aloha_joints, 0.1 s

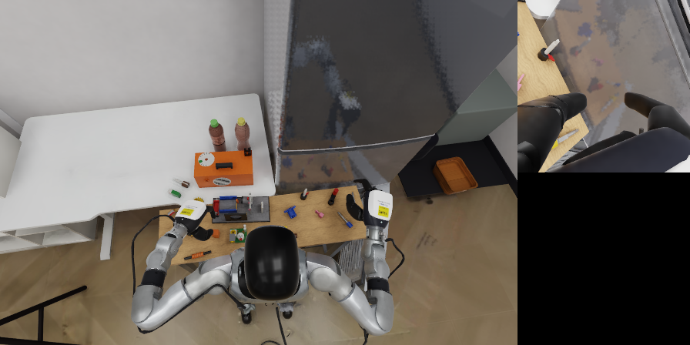R joints 55 -50 -30 -21 -8 -13 -23, 281 -314 220, 77 38 -51, 63 -35 69, 44, tips -19 95 190, -20 152 199, -18 101 111, -38 101 107, -57 105 101. L joints 58 67 28 -28 12 -17 -12, 207 199 109, -2 -49 -87, 99 -14 6, 42, tips 10 93 193, 12 151 197, 12 102 112, 31 108 109, 50 113 101. Camera -112 24 1120, 46 -1 -89, -3 -100 -1
[1.009, 1.177, 0.491, -0.486, 0.213, -0.293, -0.212, 0.40, 0.010, 0.093, 0.193, 0.012, 0.151, 0.197, 0.012, 0.102, 0.112, 0.031, 0.108, 0.109, 0.050, 0.113, 0.101, 0.952, -0.874, -0.516, -0.373, -0.140, -0.227, -0.407, 0.43, -0.019, 0.095, 0.190, -0.020, 0.152, 0.199, -0.018, 0.101, 0.111, -0.038, 0.101, 0.107, -0.057, 0.105, 0.101]

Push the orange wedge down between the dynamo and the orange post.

[1.010, 1.156, 0.389, -0.421, 0.259, -0.322, -0.180, 0.48, 0.010, 0.094, 0.193, 0.012, 0.150, 0.197, 0.012, 0.102, 0.112, 0.031, 0.108, 0.109, 0.050, 0.113, 0.101, 0.952, -0.874, -0.516, -0.373, -0.140, -0.227, -0.407, 0.48, -0.019, 0.095, 0.190, -0.020, 0.151, 0.199, -0.018, 0.101, 0.111, -0.038, 0.101, 0.107, -0.057, 0.105, 0.101]
